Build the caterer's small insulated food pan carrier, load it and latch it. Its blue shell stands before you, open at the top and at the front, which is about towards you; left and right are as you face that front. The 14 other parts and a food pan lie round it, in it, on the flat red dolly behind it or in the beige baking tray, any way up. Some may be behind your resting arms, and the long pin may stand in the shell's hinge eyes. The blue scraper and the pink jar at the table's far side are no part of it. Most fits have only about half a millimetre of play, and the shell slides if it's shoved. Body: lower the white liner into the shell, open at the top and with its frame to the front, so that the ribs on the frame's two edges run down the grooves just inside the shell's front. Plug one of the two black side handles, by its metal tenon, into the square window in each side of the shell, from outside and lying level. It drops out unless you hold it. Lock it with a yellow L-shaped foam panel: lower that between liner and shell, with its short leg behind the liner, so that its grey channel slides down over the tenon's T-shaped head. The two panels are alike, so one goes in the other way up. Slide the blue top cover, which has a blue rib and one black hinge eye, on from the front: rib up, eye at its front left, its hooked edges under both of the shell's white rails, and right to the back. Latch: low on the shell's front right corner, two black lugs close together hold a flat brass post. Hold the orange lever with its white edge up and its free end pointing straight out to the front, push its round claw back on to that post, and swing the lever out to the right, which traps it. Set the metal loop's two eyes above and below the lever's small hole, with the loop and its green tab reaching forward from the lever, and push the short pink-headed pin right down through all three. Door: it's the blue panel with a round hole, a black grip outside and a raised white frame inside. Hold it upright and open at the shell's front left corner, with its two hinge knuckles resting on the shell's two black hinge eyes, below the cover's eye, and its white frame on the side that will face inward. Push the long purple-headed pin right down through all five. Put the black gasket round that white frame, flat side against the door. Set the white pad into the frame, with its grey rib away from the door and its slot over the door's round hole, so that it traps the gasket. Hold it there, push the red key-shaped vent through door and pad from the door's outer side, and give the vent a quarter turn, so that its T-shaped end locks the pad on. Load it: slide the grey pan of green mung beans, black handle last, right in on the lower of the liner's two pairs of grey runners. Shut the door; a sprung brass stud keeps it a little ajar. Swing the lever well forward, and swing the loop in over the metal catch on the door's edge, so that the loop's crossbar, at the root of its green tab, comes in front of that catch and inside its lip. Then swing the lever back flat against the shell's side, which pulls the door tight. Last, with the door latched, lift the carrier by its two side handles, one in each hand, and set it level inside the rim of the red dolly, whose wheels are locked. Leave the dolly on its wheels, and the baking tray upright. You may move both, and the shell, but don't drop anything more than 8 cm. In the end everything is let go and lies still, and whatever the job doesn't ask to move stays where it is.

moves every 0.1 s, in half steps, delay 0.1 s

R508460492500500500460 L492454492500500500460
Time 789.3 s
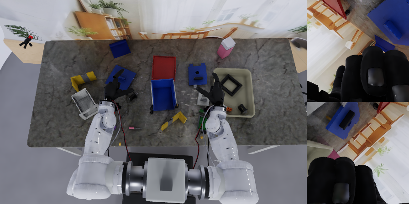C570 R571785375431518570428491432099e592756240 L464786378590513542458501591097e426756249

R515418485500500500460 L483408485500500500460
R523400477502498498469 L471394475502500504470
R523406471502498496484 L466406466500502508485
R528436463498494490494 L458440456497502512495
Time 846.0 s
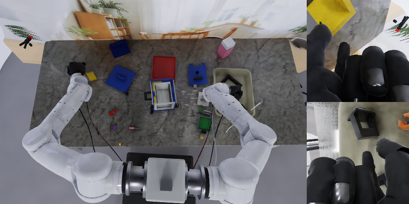C570 R618808361529586459420498439017e607732292 L396790396495599515469485594023e395718285

R506500508504512500500
R508502508502512500500
R508502510502512500500
R508502510502514500500
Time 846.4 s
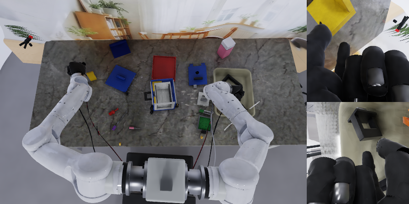C570 R620809361527586457416500446017e604732294 L396790396495599515469485594023e395718285

R504500508502510502500
R498498508
R494498508
R494498508
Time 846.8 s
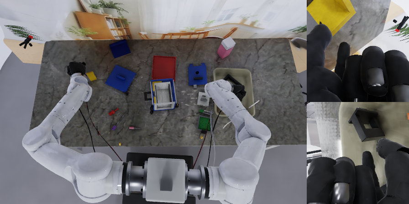C570 R622810361525586455413500450017e602732295 L396790396495599515469485594023e395718285

R494498508
R494498506
R494498504
R496498504
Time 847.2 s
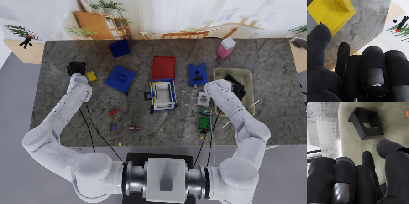C570 R622809362525586456413500450017e602732295 L396790396495599515469485594023e395718285

R496498502
hold
hold
hold
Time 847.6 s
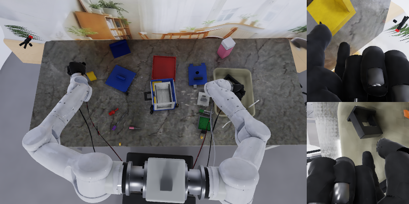C570 R621809363525586456413499450017e602732295 L396790396495599515469485594023e396718285

hold
R508508490 L500516504500500500490
R513514479500500498500 L498528506500500500490
R513518475 L498532504
R509514482 L496526502
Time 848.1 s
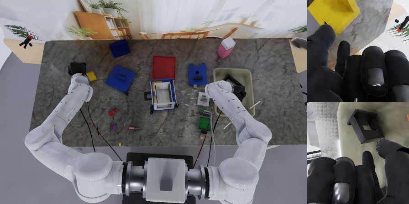C570 R623811360525587456413500451017e603733294 L396793397495599515469484594016e397719286

R507510486 L498520502
R507510486 L496518500
R505510486 L498518500
R505508488 L498518500
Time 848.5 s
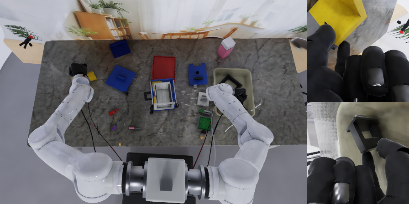C570 R624812358525586456413500450017e605733292 L396797398495599515469484594016e399721288

R505508488 L498516500
R506508490 L498514498
R502506494 L498508498
L498504498
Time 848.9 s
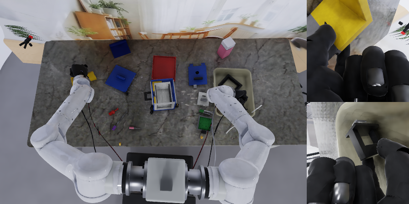C570 R625814356525586456413500450017e606733291 L396799398495599515469484594016e400723288

hold
hold
R500502500498500500481 L498502498500498498484
R500500500500500500481 L498500500500500498484
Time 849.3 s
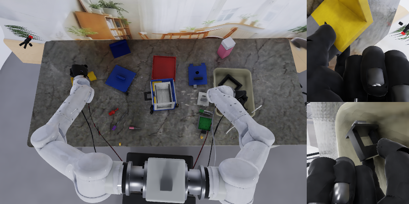C570 R625814356525586456413500450014e606734291 L396800398495599515469485594012e400723288

R500500500500500498493 L498500500502500500495
R500500500500500498493 L498500500500500500495
R500500500500500500493 L500500500500500500495
hold
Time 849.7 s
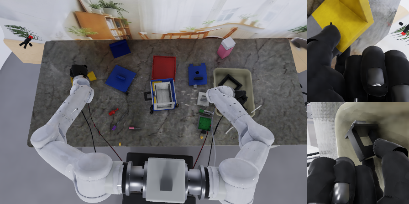C570 R625814356526586456413500450010e606733291 L396800398496599515469484594008e399722288

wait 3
R500472510 L500466500
R501444520 L500432500
R499444522502496502494 L520422503502508500495
R497460516502492504494 L544432500504518500495
R496480508502494504494 L540458498502516500495
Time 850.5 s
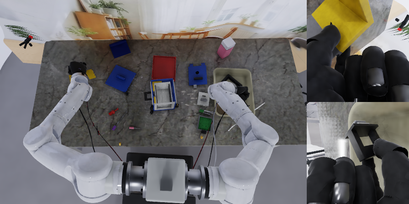C570 R625805358526586457414500449010e609730291 L398790397496599515473485595008e396718285

R492486504504490508494 L542468496502516500495
R486490503505484514494 L558468493502522500495
R486490501505482516494 L568466491502526500495
R492494498504488510494 L542476494500516500495
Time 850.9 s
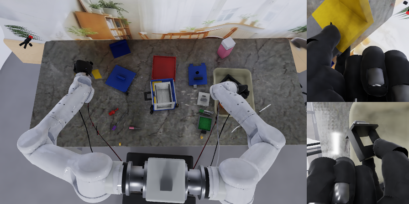C570 R623802360523589461419495441010e614728288 L409783395499599515486484598008e393714283

R492496498504490508494 L542476494500516500495
R488498497505486512494 L556470493502522500495
R488494499505484514494 L568464491502526500495
R494496496502490508494 L540476494502516500495
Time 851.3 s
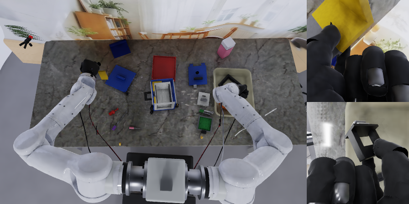C570 R620801360519592467426491433010e618726283 L419779393501599515500485599008e391712281

R492496498504492508494 L540476496502516500495
R486498499505490514494 L554472491500522502495
R488496499505490516494 L568464491502526500495
R496496498502494510494 L542474496502516500495
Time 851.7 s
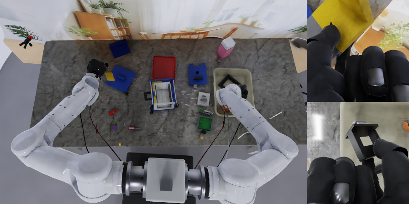C570 R618800360513595471432487428010e621725279 L429774391503599515515485598008e390710280

R494496498503498512494 L540474496502516500495
R488496499505498518494 L554470493502522500495
R488494499507498518494 L568462493502526500495
R494496498502500510494 L542472496502516500495
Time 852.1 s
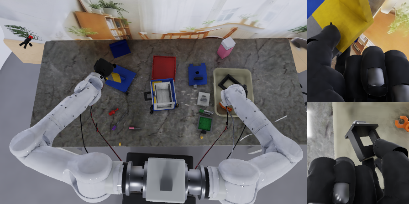C570 R616799360503597474435482426010e624723275 L440770389505599514529485595008e390709280

R494498498503500512494 L542472498504516498495e502508500
R488496499505502520494 L556470493502522500495e504508504
R490494498505502520494 L570468491502524498495
R494496500503502512494 L546476496502516500495
